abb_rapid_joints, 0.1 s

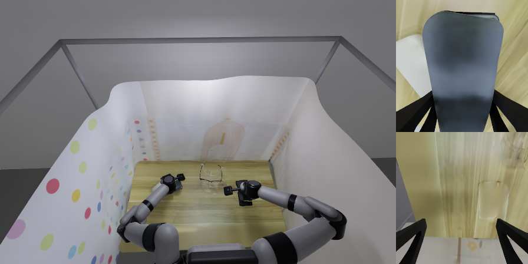R joints -71 67 -85 -127 7 49 -54, 335 -193 233, -1 -1 -100, 100 0 -1, 90. L joints -27 43 -44 -102 -29 59 -71, 450 234 95, -1 1 -100, -91 -40 0, 57. Camera -49 69 1277, 64 -2 -77, -3 -100 1
T_ROB_R: MoveAbsJ [-71.1,66.7,-84.8,-126.7,6.8,49.0,-53.6], vmax, fine, tool0;
T_ROB_R: g_MoveTo 90.0;
T_ROB_L: MoveAbsJ [-27.4,43.1,-43.8,-102.1,-28.6,59.4,-71.0], vmax, fine, tool0;
T_ROB_L: g_MoveTo 57.0;

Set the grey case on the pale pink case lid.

T_ROB_R: g_MoveTo 89.8;
T_ROB_L: MoveAbsJ [-29.0,35.3,-36.1,-87.6,-28.5,60.8,-71.8], vmax, fine, tool0;
T_ROB_L: g_MoveTo 16.3;
